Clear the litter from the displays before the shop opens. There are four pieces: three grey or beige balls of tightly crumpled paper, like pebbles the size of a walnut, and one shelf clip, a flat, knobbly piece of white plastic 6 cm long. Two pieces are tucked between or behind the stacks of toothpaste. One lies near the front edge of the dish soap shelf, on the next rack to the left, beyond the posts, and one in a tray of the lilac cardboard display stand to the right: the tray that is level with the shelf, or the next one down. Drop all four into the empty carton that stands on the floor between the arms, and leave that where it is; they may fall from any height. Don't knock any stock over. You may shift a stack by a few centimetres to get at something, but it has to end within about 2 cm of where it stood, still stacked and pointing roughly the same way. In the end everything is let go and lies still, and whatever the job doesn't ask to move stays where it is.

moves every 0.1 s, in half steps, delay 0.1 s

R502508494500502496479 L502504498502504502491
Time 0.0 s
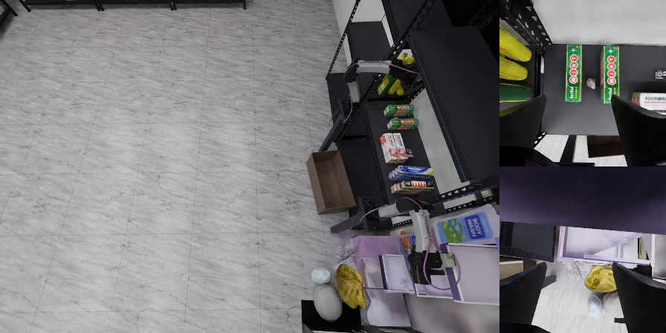C566 R724819262584554505505502400087 L760798517583556502503500400087

R503518488500504494479 L504508496506508506491
R507534482505506488488 L508520490513522513495
R505548480509508484500 L514528489519532519500
R501562478513510487500 L521534485525546523500
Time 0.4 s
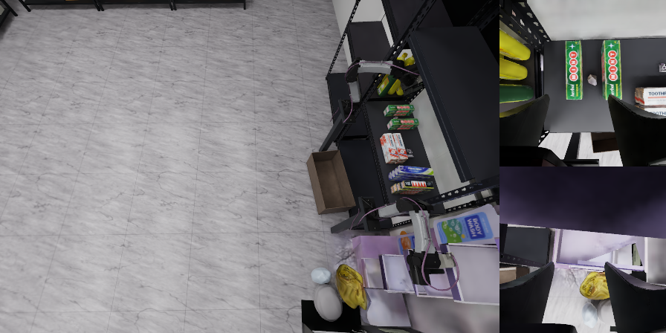C566 R727819259588547502504497400066 L761802516579561500497505400079

R493578480516510491500 L525536483529558525500
R491592484520510495500 L529532481527568523500
R503570486517508487500 L531528479525574521500
R509544482509510480500 L531528481523576519500
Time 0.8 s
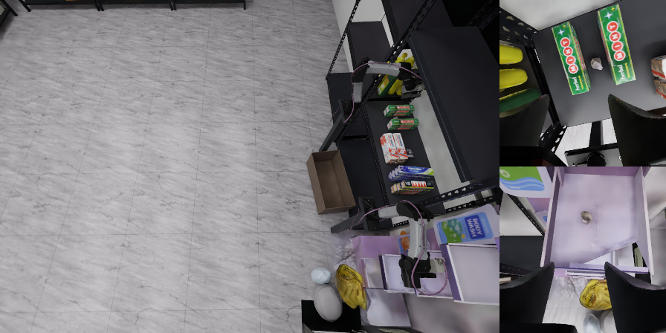C566 R727834254591542500500500400066 L764814515561579490464516408079

R517536483509510474500 L531532483521578519500
R527542485511508468500 L533534487517580517500
R535546485511506466500 L534538489515582515500
R556542492513500471500 L534540489511584514500
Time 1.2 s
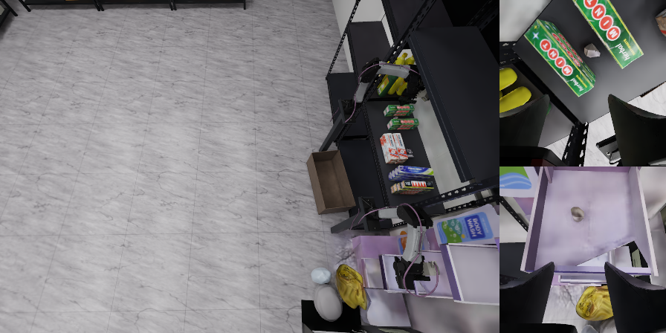C566 R728843250594535496497498400066 L766824514542589481434515427079

R572534503517494477500 L534544491509584514500
R597522516520488489500 L536546494505584512500
R609520523524486501500 L538548498503584512500
R607514527526492511500 L536542498500578508500
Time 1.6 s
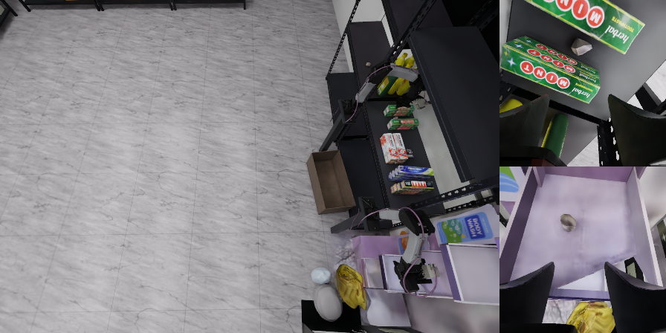C566 R740850247596528499501492400066 L767835514516595475409505460079

R599518526523500519500 L536538498496570504500
R569516521521506519500 L532522497494554500500
R545510516519510515500 L528510497492540496500
R520502507514510509500 L526496495492524494500
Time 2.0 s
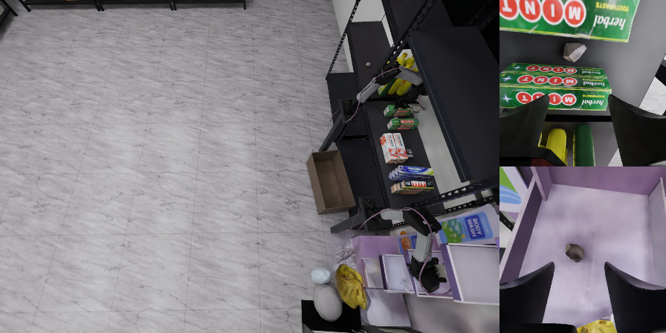C566 R756853249593535505506497400066 L770844515499596473400496491079

R508496504512506505500 L522488495494512492500
R502490504508504500500 L520486495494506494500
R504486500 L518486495494502494500
R504484500 L518486495494500494500
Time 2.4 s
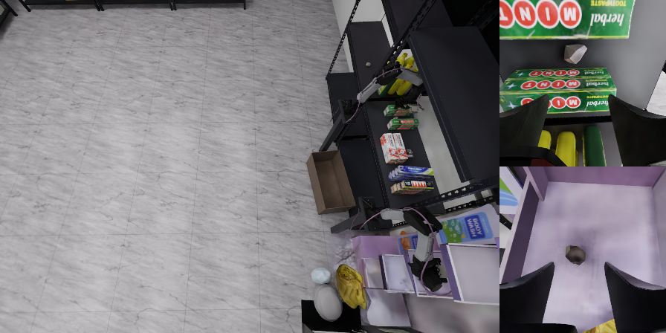C566 R757854250592538503503502400066 L770845515497596472400497499079

R504484500 L518488495494500494500
R504484500 L518488495494500494500
R504484500 L518488495494500496500
R504484500 L516488497494500496500
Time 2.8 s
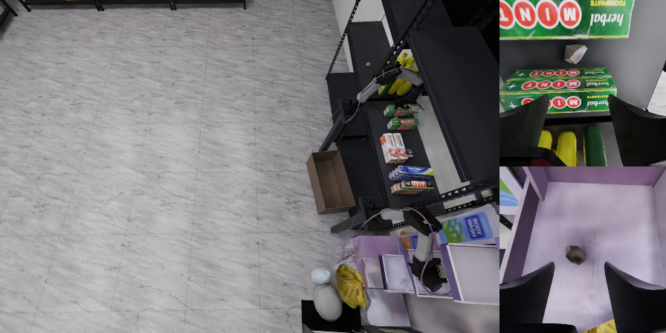C566 R757854250592538503503502400066 L770845514497596472400497499079

R504484500 L518488497494498494500
R504484498 L516488497494498496500
R504484498 L516488497494498496500
R504484498 L516488497494498496500
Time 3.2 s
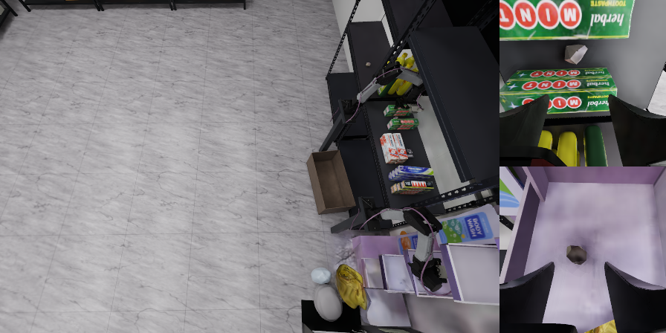C566 R757854250592538503502504400066 L771845514497596472400497500079

R504484498494498498500 L516488497494498496500
R504484496494498498500 L516488497494498496500
R504484498494498498500 L516488497496498496500
R504484496494498498500 L516488497496498496500
R504484496494498498500 L514490497496498496500
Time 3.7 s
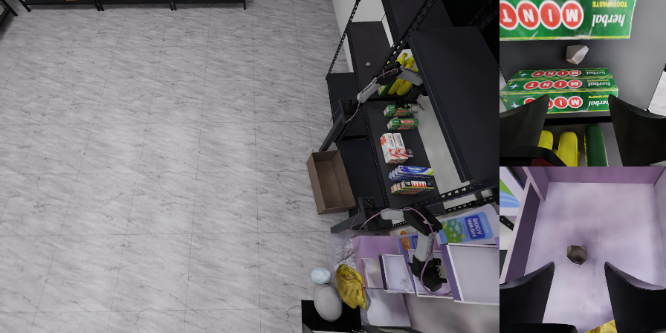C566 R757854250592539503502504400066 L771844514498596471400498500079

R504484496494498498500 L512492497
R504484496494498498500 L510492496
R504484496494498498500 L510492498
R506484496494498498500 L510492498
R504484496494498498500 L510492498
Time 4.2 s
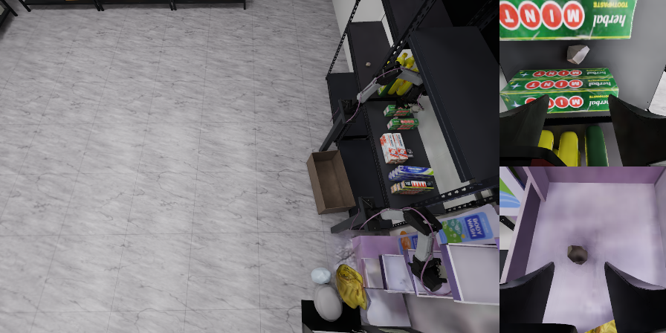C566 R757854250592538503502504400066 L771844514498596471400498500079

R504490496 L510492498
R502494498 L510492498
R502496498 L510494496
R502496498 L506496496
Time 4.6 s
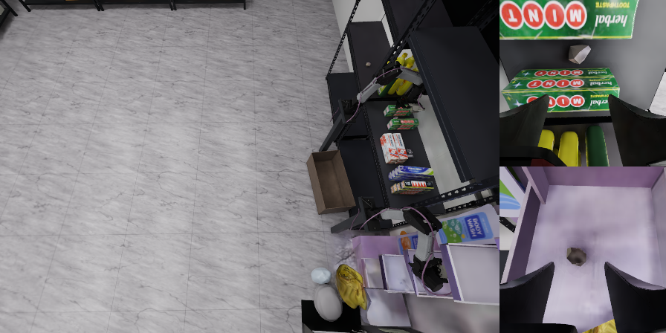C566 R757853250592538503502503400066 L772843514499596470400499499079

R502496498
R502496498
R502496498
R502496498
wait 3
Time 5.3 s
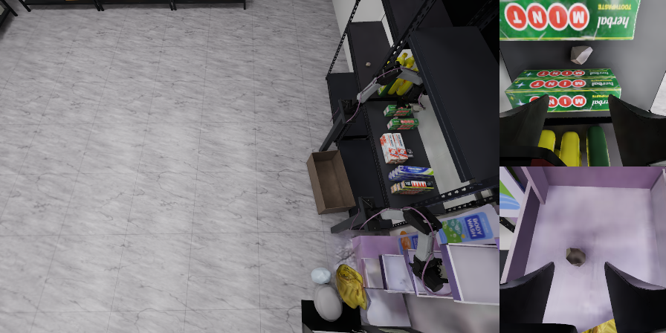C566 R757853250592538503502503400066 L773843514499595470400499499079

R508504506 L500508492
R514508511 L501516484
R525528515 L497540472
R531552521508502500500 L494562464
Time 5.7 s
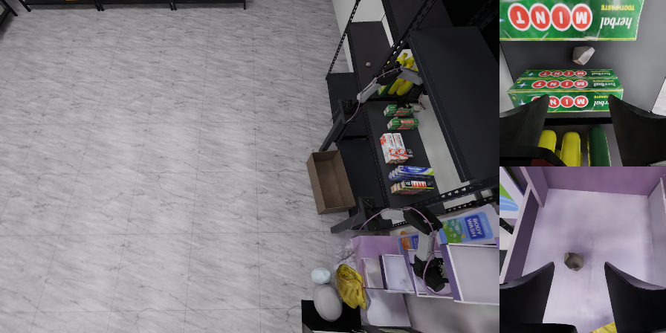C566 R760851249593536503504497400066 L774844513502595470400501499079

R527572529516502505500 L477586465502500510500
R521590529524506509500 L473596475501500512500
R511594524526506511500 L471596487501498512500
R505588522525508513500 L466594491503500512500
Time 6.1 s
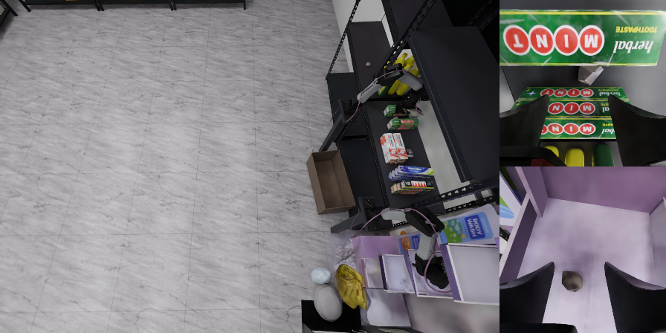C566 R767854250594533504507493400066 L776855509503595469400503499079

R497572518522508511500 L462584490503500512500
R491558516520508511500 L462574490503500512500
R486546511516508511500 L464560492503500512500
R486536507512508508500 L464550492503500512500
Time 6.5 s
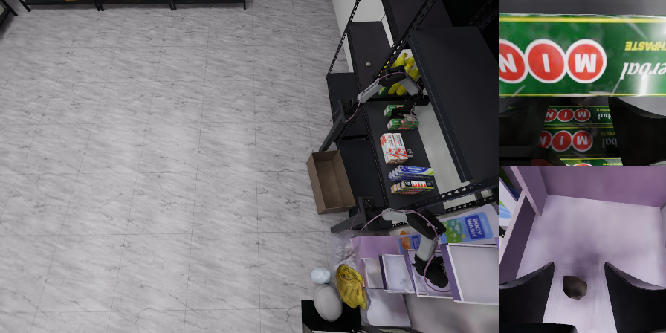C566 R768858251594534505506496400066 L774866508501595469400501498079

R486536507512508508500 L466536495504500510500
R486536509512506508500 L470526497504500508500
R486536509512506508500 L478516499502502506500
R486534509512506508500 L488508503502502504500
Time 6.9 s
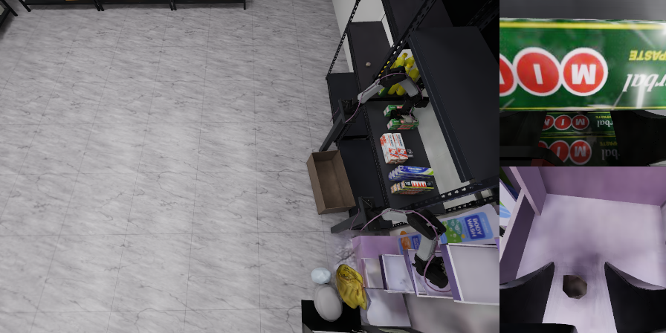C566 R768858251594535504506497400066 L774868508501595469400500498078

R488534507510506508500 L488508503
R488532505510506506500 L488508501
R488532505510506506500 L488508499
R488532505510506506500 L488508499
R488532505510506506500 L490508500
R488532505510506506500 L488508499
R488532505510506506500 L490508500
R488532507510506506500 L490508500
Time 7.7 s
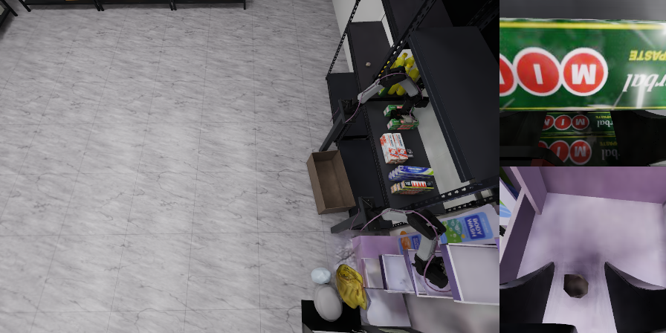C566 R768859251593535504505499400066 L774868508501595469400500498078

R490528506508504506500 L490508500
R494520504506502504500 L490508500
R496516502 L490508500
R496514504 L490508502
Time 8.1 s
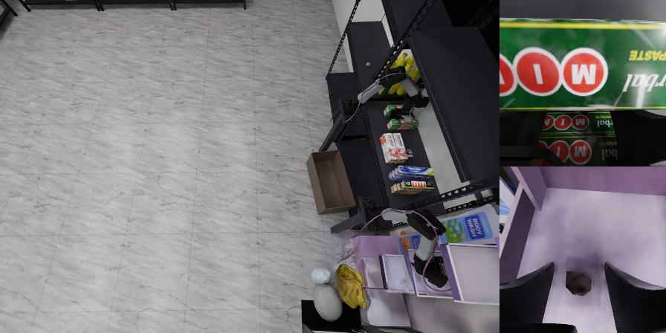C566 R767860252593537504504500400066 L774868508501595469400500498078

R496516504 L490508502
R496514504 L490508502
R496514504 L490508502
R496514504 L490508502
R496514504 L490508502
R496514504 L490508502
R496514504 L490508502
R498510504 L490508502
R498506502 L490508502
L490506502
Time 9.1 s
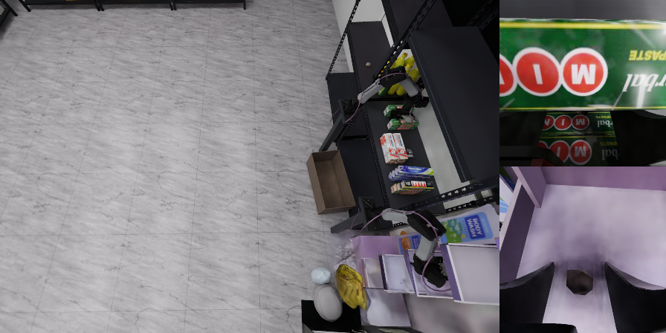C566 R767862252593537504504502400066 L774868508501595469400500498078

L490506502
L492506502
L492506502
R500502502500500500495 L492506502502500502495
R500502500500500500495 L492506502502500502495
R500502500500500500490 L492506502500500502490
R500500500500500500490 L490506502500498502490
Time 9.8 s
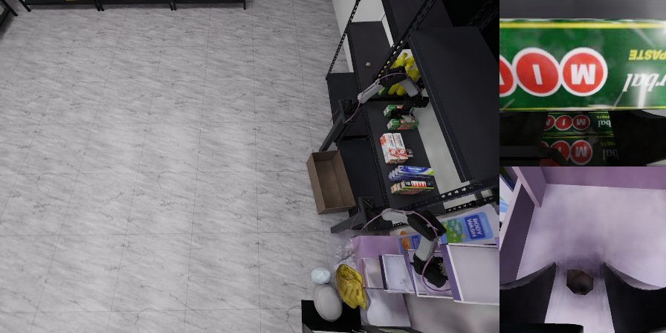C566 R767862252593538504504502400060 L774868508501595469400501499073

R500502500500500500490 L490506502500498504490
R500500500500500500490 L488506501502498504490
R500500502500500500490 L486506501502498506490
R500500500500500500490 L486506501502498506490
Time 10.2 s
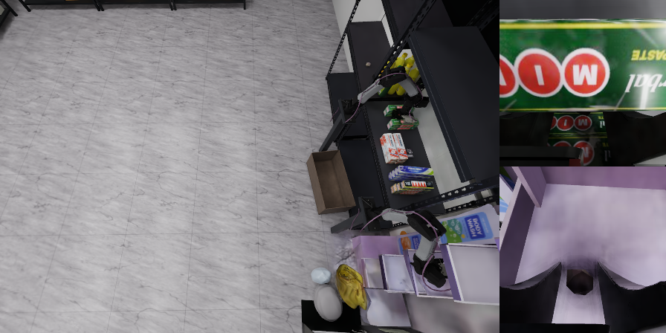C566 R767862252593538504504502400043 L774868508502595469400502500056

R500500500500500500490 L488506501500498506490
R500500500500500500490 L488506501500496504490
R500500500500500500490 L488506501500496504490
R500500500500500500490 L488506501502496506490
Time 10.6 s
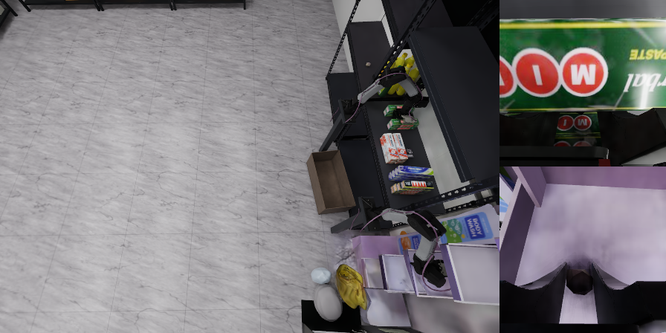C566 R767862252593538504504502400031 L774868508502595469400502500044

R500500500500500500490 L486506501502496506490
R500500500500500500490 L488506501502496506490
R500500500500500500490 L488504501502496506490
R500500500500500500490 L488504501500496506490
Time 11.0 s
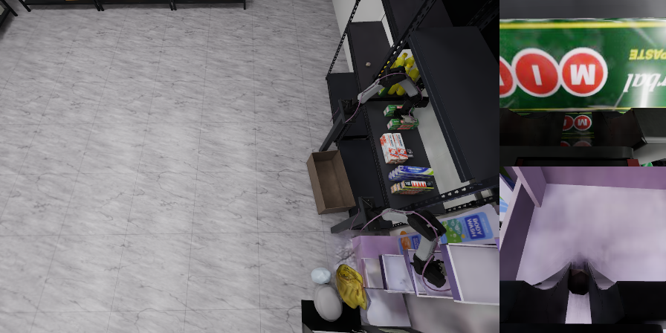C566 R767862252593538504504502400020 L774868508502595469400502500030

R500500500500500500495 L490504502500496504490
R500500500500500500495 L490506502500496504490
R500500500500500500495 L490506502500496504495
R500500500500500500505 L490506502500496506495
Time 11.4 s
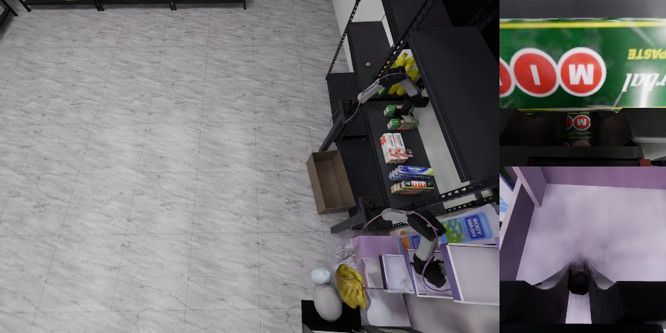C566 R767862252593538504504502400020 L774868508501595469400502500026

R496494500 L490496502500496506495
R490488500 L490486502500496504505
R478464497498500498500 L492460502
R466440491494500496500 L498436500
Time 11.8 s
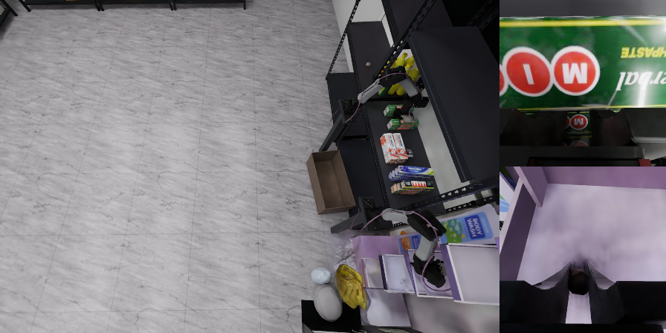C566 R766862253592538505504504400020 L772868508498595470400498500026

R463418478486502493500 L516402497498496492500
R467398469476498489500 L536374492497496482500
R481390465471496485500 L540362492495496476500
R492394464469494483500 L536360492495496474500
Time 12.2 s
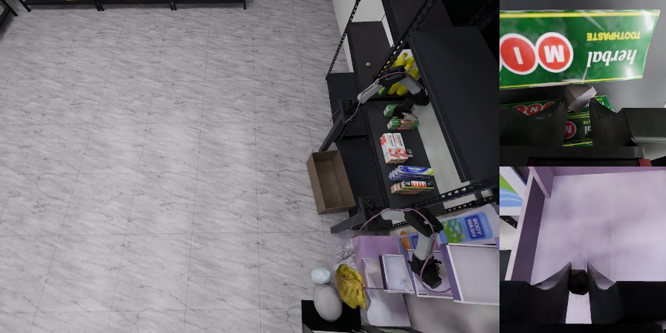C566 R758856253592540504501508400020 L769857509492595471400491500026

R499418474475494485500 L530382493495496476500
R503436480479494487500 L526400495497496478500
R506468492486496493500 L522428495497496482500
R508492502494498500500 L520444495497496482500
